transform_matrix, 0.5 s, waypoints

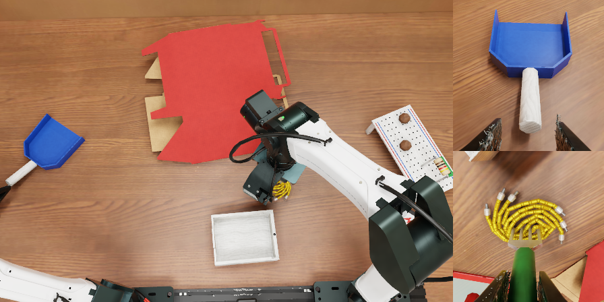R 272 -84 94, 2 -6 -100, 59 81 -4, 17. L 263 546 62, 68 -51 -53, -59 -81 1, 39. Camera 29 36 910, 33 -1 -94, -3 -100 0
right matrix: -0.809 0.587 0.017 0.272 0.586 0.809 -0.059 -0.084 -0.048 -0.038 -0.998 0.094; gripper: 0.017
left matrix: 0.434 -0.591 0.680 0.263 -0.306 -0.806 -0.506 0.546 0.848 0.011 -0.531 0.062; gripper: 0.039

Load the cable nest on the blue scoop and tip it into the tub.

right matrix: -0.855 0.515 0.062 0.256 0.518 0.855 0.039 -0.083 -0.033 0.065 -0.997 0.138; gripper: 0.000
left matrix: 0.433 -0.591 0.680 0.263 -0.307 -0.806 -0.505 0.547 0.847 0.010 -0.531 0.062; gripper: 0.040
